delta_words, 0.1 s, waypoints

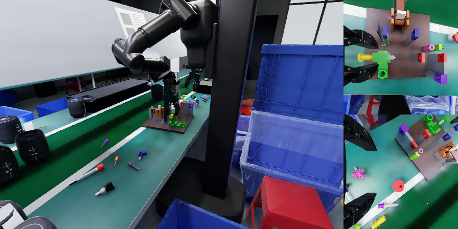R 150 377 1414, -26 95 -15, -49 0 87, 105. L 5 424 1039, 8 97 25, 94 1 -33, 42. Camera 533, 0 38 92, 100 0 0

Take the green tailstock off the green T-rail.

R right 0 tipaway 0 L right 2 down 6 tipaway 0 open 1
